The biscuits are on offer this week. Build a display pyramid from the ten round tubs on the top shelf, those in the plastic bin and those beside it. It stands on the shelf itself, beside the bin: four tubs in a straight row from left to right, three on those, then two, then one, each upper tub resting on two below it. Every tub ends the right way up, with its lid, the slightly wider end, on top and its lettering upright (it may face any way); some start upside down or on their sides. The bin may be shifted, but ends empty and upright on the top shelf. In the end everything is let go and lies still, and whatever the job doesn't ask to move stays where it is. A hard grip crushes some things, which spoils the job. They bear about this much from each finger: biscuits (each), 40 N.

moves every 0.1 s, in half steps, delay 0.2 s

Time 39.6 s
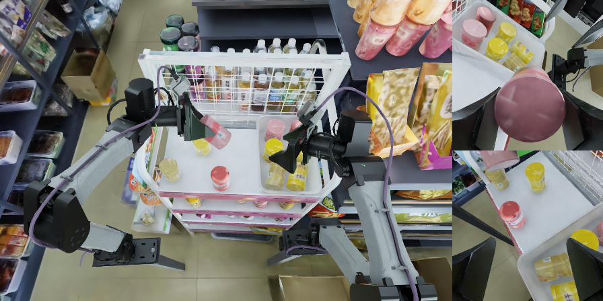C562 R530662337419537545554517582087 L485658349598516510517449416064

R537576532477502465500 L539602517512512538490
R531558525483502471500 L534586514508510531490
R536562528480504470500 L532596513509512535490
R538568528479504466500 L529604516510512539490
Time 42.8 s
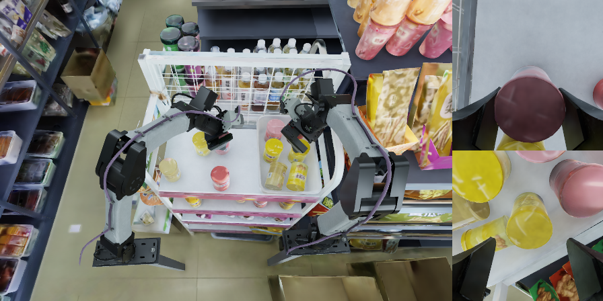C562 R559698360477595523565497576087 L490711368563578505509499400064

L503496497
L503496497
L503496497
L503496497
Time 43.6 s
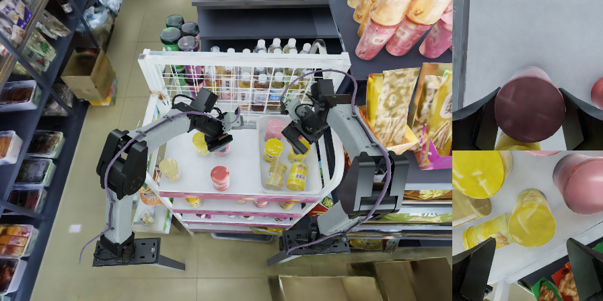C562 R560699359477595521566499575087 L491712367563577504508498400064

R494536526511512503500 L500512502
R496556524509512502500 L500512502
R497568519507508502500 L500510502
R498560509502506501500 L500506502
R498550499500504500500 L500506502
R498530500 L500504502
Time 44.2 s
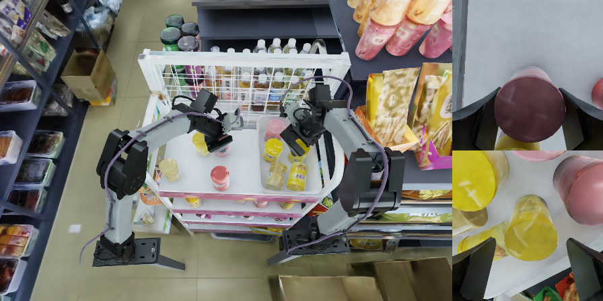C562 R560706360477595522568500573087 L491713367563577504508498400063

R499518502 L500504502
R499512504 L500504502
R499512502 L500504502
R499512502 L500504500
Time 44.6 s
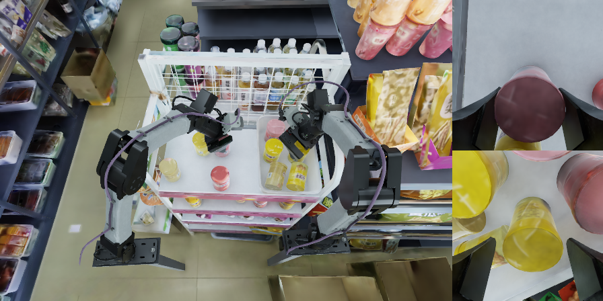C562 R560709359477595521569500573087 L491713367564577504508498400063

R499512502
R498510500502502500493 L500502500500500500524
R499506502502500500493 L500502500500500500524
R500502502502500500486 L500502500500500500518
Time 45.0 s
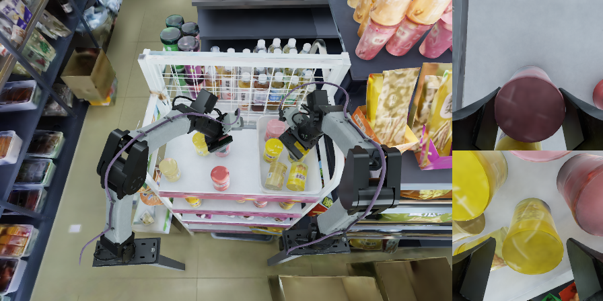C562 R560710359477595522569500572086 L491713367564577504508498400066

R500500502502500500486
R500500500500500500486 L498502499
R500500498500500500486 L498502499
R500498498500500500486 L498502499
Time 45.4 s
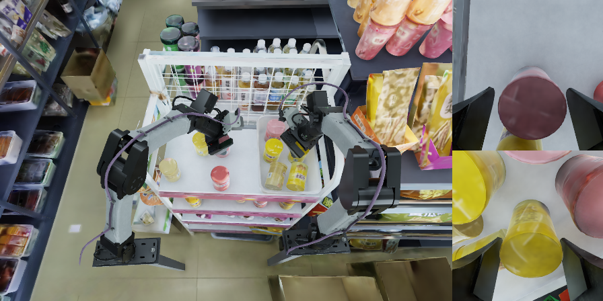C562 R560711360477595523570499572068 L491713368564577504508499400086

R500500498500500500486 L499504496
R500500498500500500486 L499502496
R500500498500500500493 L498502499
R500500498500500500493
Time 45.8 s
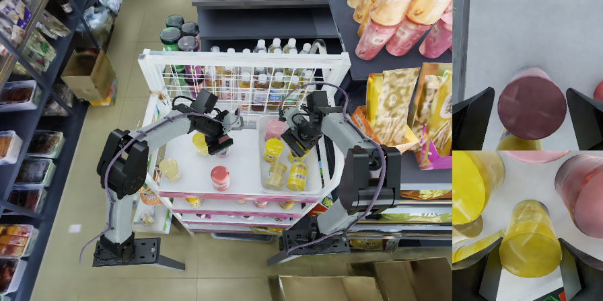C562 R560711360478595523570499572062 L491713368564577504508498400086

R499470496500500500493 L495474497502500501500
R497442495502498501490 L491448496
R491404488509494504490 L478410487510500506500
R483366488517490504490 L469374481515502511500
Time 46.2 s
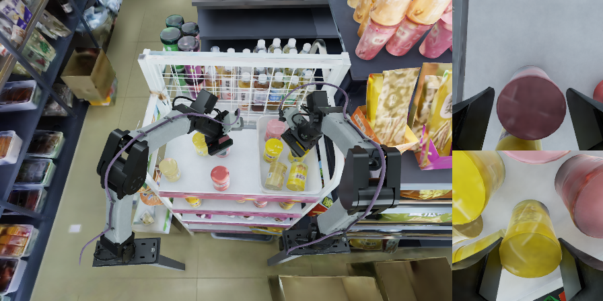C562 R560711360478595523570499572062 L491713367564577504508498400086

R467340481527484508490 L442350473521502518500
R469378481518484508490 L449368484520500516500
R458386471516478508490 L427382471518500522500
R447406476513476509490 L415424463509498527500
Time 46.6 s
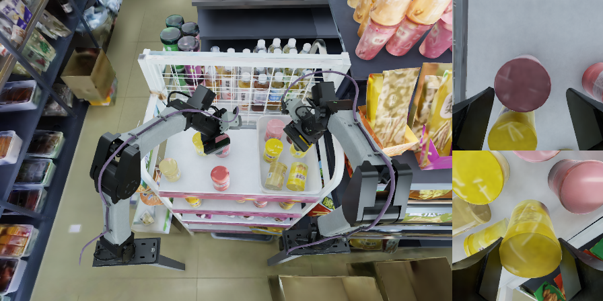C562 R558695360477592531569493572062 L487703364560580504506501400086

R432402482515474511490 L399446457505498530500
R424396492521474511490 L392454455503498528500
R445418493517480510490 L411464464503496522500
R439434503513484509490 L412478462502496524500
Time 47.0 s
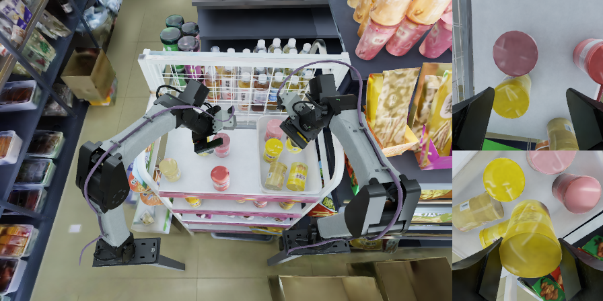C562 R551683358472590534562490578062 L479695360553584506504505400086

R431446513510486508490 L411488456500498527500
R411446524510486508490 L401492450499498529500
R433462523506490507490 L417482463502496524500
R438478526503494503490 L417484463502496524500
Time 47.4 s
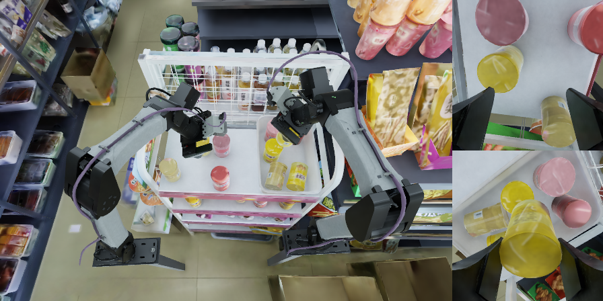C562 R542675359467587537555486582062 L468695355545589505503504400086

R435484530 L416492459500498527500
R415484538507494502490 L403500450497498530500
R434482533507496502490 L418494460498496525500
R436490534509498504490 L418494460498496525500
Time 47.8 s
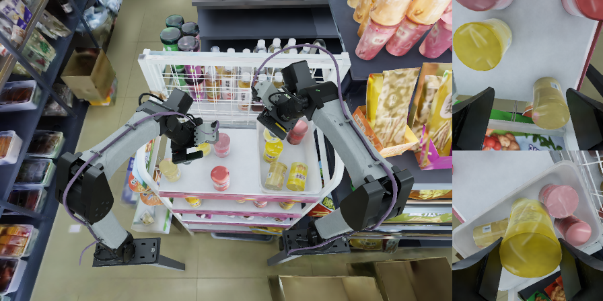C562 R531675362465587534551488585062 L459698350537593503503502400086

R433498537511498503490 L414496459498498527500
R415506541511496503490 L401502450496498532500
R431500538511496503490 L418492460498498527500
R443512537509496504490 L442482473501498520500
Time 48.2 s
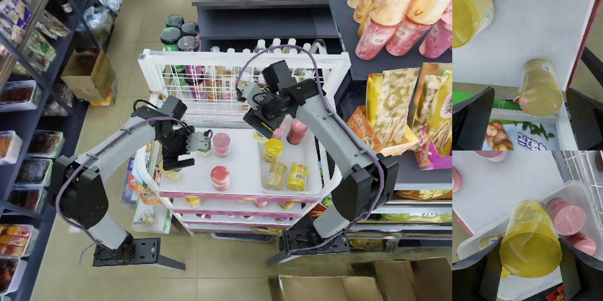C562 R522678363465588531549489587062 L450702345528596499503498400086

R450526533507496502490 L461476485503498514500
R446544530502492501490 L468474485503498512500
R452538524502492501490 L469474485502498510500
R464548519498494499490 L469474485502498510500
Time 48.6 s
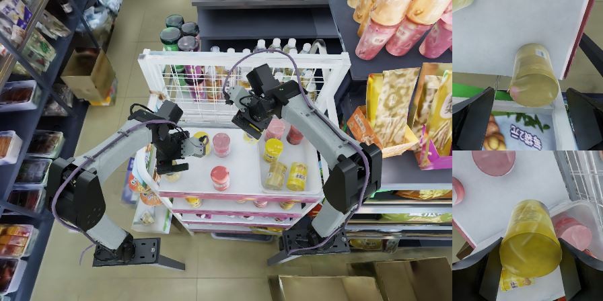C562 R514684366465589529546490588062 L445703343522598498503497400086

R468556514493494498490 L476478485502498508500
R470570512488494495490 L483488488499498506500
R473560507491494496490 L490498492
R477550506493494498490 L495504495
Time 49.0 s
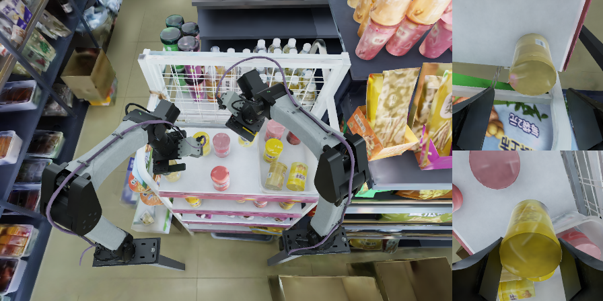C562 R511693367467591524544493590062 L442700341519598500504500400086

R479536505496494501490
R479536505496494501490
R480538503496494501490
R482534500496494501490
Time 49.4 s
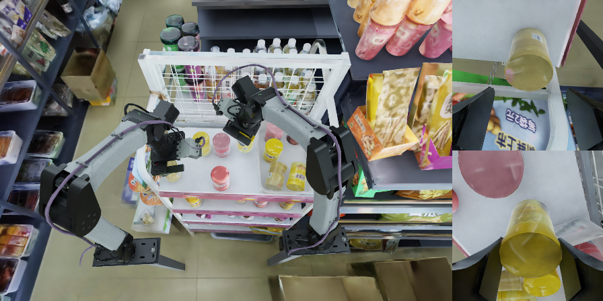C562 R509702367470594518543496590062 L441700340517599499504499400086

R482528500499494502490
R480524503499494502490
R482522500499494502490
R482524500497494503490
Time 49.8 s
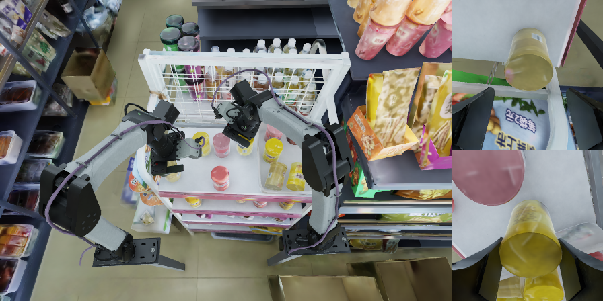C562 R509706367472595516543498590062 L441700340517599499504499400086

R482524500496496501490
R482518500497494503490
R484512500499494502490
R484504502501496504490
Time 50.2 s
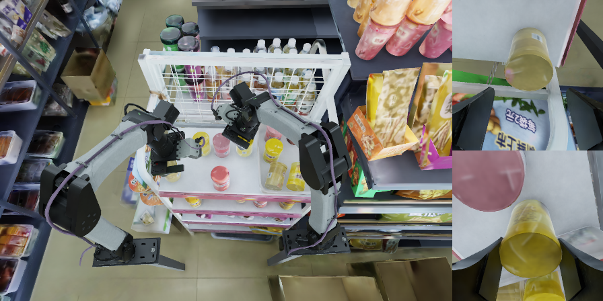C562 R509709367472595514542499591062 L441700340517599499504499400086

R484502502501496504490
R484502500501496504490
R484502500499496504490
R485502499
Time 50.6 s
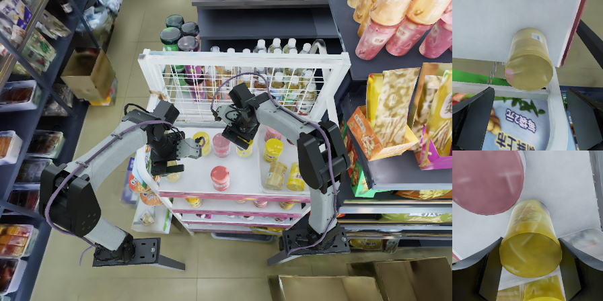C562 R509710367472595514542499591062 L441700340517599499504499400086

R490502500
R492500500
R492496502
R495494503
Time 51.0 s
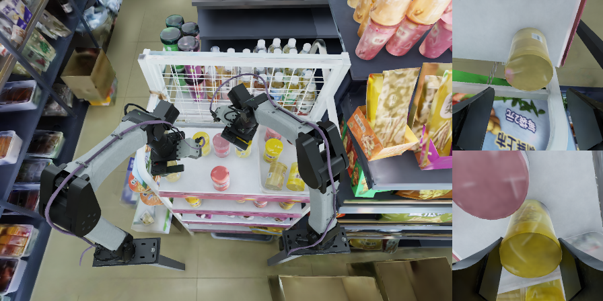C562 R507711367472595513541500591062 L441700340517599499504499400086

R497494503
R497496503
R499496504
R499496504
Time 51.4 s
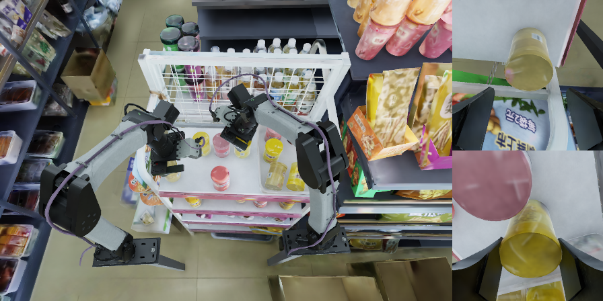C562 R507711367471595513541500591062 L441700340517599499504499400086

R499496502
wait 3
L505524513503500497500
L510546524507500496500
L509566520505500497500
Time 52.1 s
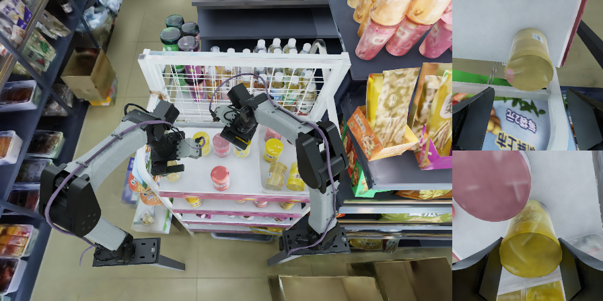C562 R507711367470595513541500591062 L441700341517598500504499400086

L509570518505500497500
L504554507501500498500
L500538498498500500500
L500518498
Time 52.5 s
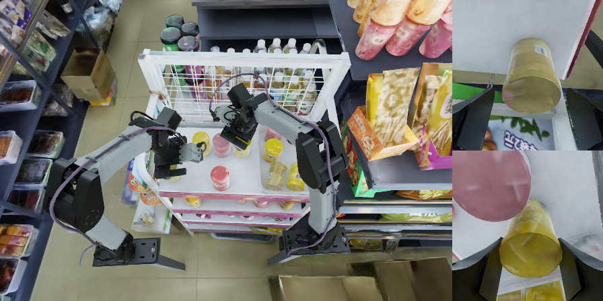C562 R507711367470595513541500591062 L441710341517599499505499400086

L500508500
hold
hold
hold
